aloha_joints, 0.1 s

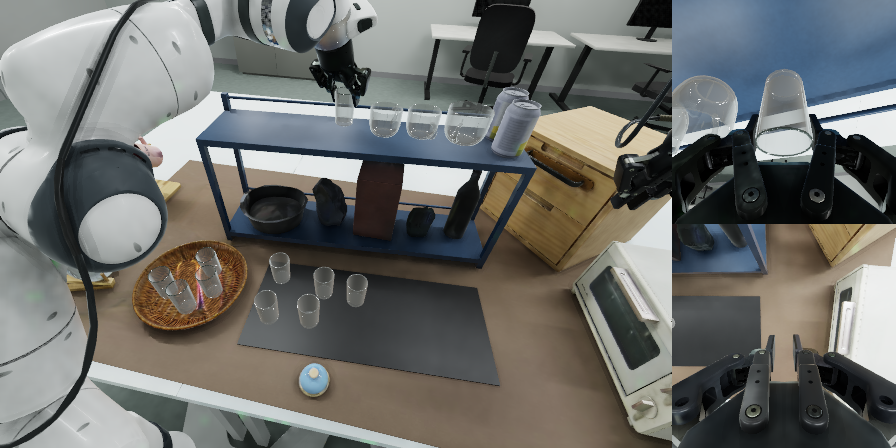R joints 6 -31 -4 -120 -2 103 1, 438 -373 404, 26 2 -97, 5 -100 0, 22. L joints -19 17 -5 -69 5 114 -7, 705 142 426, 46 -13 -88, 27 96 0, 51. Camera -36 26 700, 72 13 -68, 19 -98 2
[-0.336, 0.297, -0.093, -1.210, 0.095, 1.985, -0.116, 0.59, 0.100, -0.536, -0.065, -2.097, -0.031, 1.802, 0.022, 0.25]

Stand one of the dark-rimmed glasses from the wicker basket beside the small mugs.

[-0.343, 0.312, -0.098, -1.233, 0.091, 2.042, -0.106, 0.12, 0.100, -0.536, -0.065, -2.097, -0.031, 1.802, 0.022, 0.25]
